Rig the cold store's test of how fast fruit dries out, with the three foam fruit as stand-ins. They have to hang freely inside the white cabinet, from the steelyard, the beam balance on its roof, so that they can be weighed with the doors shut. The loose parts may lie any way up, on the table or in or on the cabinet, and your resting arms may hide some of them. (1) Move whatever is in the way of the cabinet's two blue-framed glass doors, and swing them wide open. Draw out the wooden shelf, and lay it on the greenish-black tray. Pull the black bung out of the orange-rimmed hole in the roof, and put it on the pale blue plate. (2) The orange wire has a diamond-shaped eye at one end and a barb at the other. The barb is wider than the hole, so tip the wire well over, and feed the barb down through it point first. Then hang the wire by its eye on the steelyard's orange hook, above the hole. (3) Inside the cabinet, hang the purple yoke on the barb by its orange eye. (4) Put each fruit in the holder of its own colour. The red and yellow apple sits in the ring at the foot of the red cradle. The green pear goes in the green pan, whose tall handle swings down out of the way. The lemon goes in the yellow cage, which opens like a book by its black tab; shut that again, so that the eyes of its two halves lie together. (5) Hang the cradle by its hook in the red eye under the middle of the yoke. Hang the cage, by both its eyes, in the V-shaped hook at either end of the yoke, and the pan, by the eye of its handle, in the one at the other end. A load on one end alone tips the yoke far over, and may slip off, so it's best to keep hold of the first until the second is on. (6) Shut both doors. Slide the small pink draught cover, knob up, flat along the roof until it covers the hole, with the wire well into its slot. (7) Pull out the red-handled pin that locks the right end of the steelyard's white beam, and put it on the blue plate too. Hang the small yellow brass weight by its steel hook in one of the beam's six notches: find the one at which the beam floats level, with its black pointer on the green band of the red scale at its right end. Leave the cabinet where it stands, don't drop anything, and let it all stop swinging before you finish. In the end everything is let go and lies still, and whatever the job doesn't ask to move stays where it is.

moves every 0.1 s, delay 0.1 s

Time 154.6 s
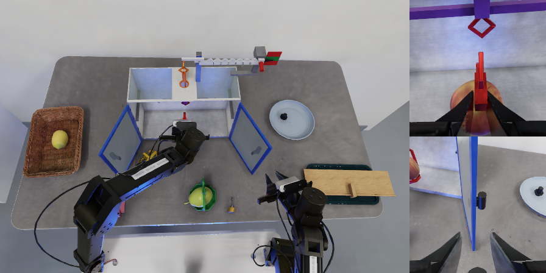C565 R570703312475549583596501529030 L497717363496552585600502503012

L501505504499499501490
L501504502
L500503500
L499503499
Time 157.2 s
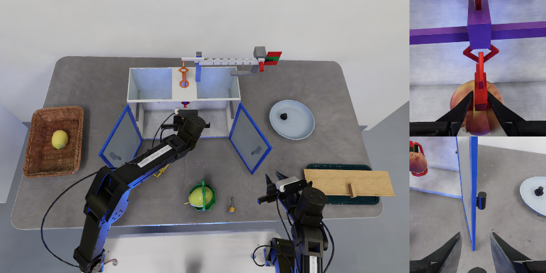C565 R570703312475549583596501529030 L498719374494552585600503505012

L501507503
L501508502
L501506501
L500505501
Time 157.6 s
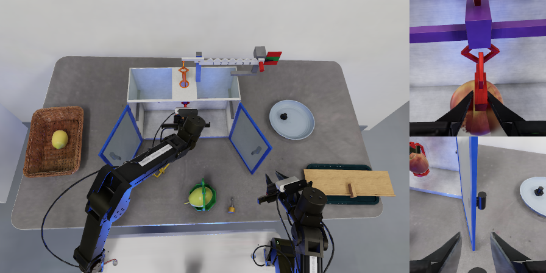C565 R570703312475549583596501529030 L498720375495552585600503505012

L500504500
L500504500
L500504500
L500504500
L500504500
L500503500
hold
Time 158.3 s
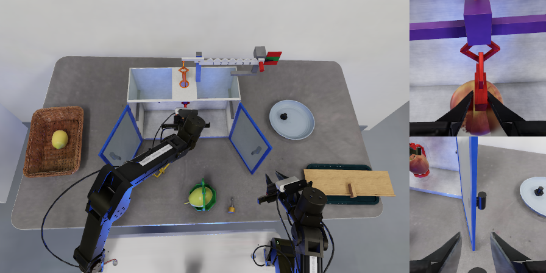C565 R570703312475549583596501529030 L498721375495552585600503504012

hold
hold
hold
L500500499500500500519
L500500499500500500519
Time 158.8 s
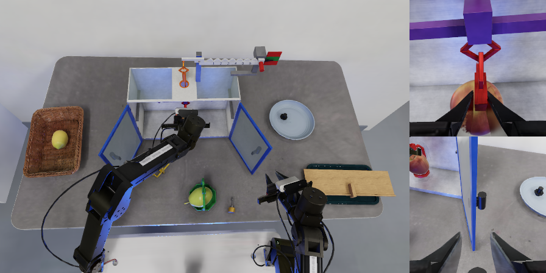C565 R570703312475549583596501529030 L498721375495552585600504504013

L500500500500500500514
hold
hold
hold
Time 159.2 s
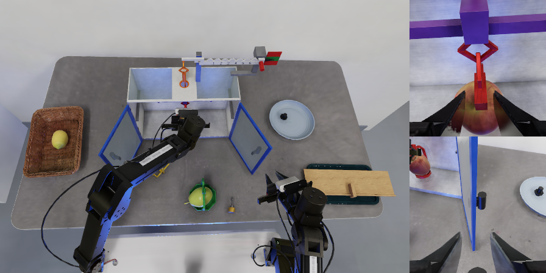C565 R570703312475549583596501529030 L498721375495552585600504504029

hold
hold
hold
hold
hold
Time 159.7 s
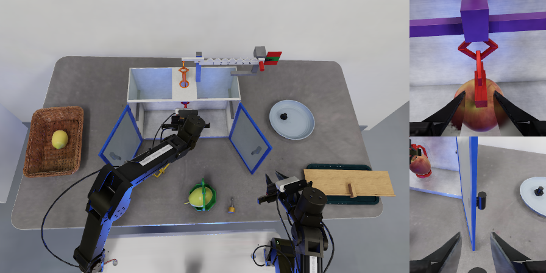C565 R570703312475549583596501529030 L498721375495552585600504504029

hold
hold
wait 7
R490502496498501499500 L500492487
R480504493496502499500 L501485475
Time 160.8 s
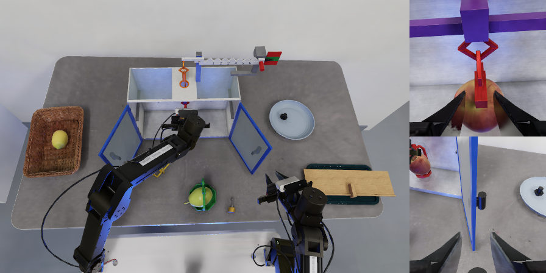C565 R569703312474550583596500530030 L497721375494553585600504504029

R471507489493504498500 L501481467
R466509487492507497500 L500482466
R461510482496508494500 L488491457495502500507
R458512479502508492500 L477495447492504500507
